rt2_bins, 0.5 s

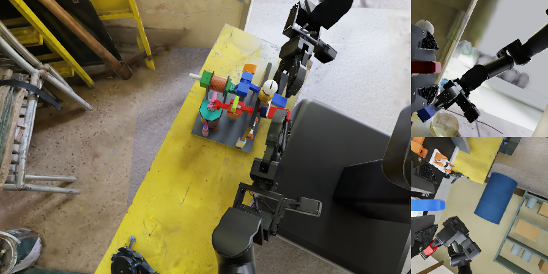R 240 -68 150, -14 99 -1, -42 -5 91, 33. L 227 28 256, 12 -99 0, -42 -5 -91, 18. Camera 314 268 913, 9 -18 -98, -90 -44 0

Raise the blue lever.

0 125 136 127 127 128 128 255 128 128 128 128 127 128 255
